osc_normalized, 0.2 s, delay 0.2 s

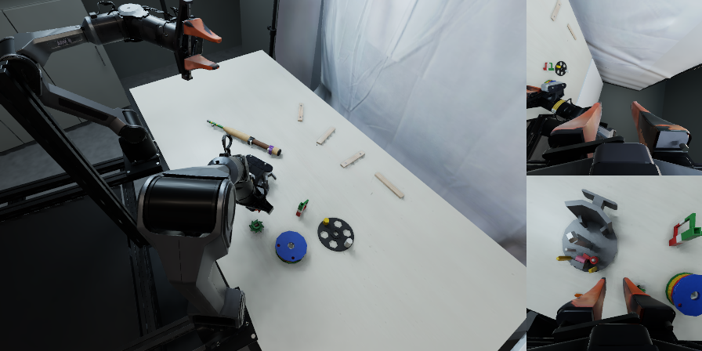R 198 -80 56, 24 12 -96, 36 -93 -2, 24. L 222 104 402, 50 -86 -8, 24 4 97, 46. Camera 14 -423 688, 33 51 -79, 84 -54 1

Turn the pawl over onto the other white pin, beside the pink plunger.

[0.017, 0.067, 0.002, 0.003, -0.028, -0.102, 0.55, 0.000, 0.000, 0.000, 0.000, 0.000, 0.000, 0.06]
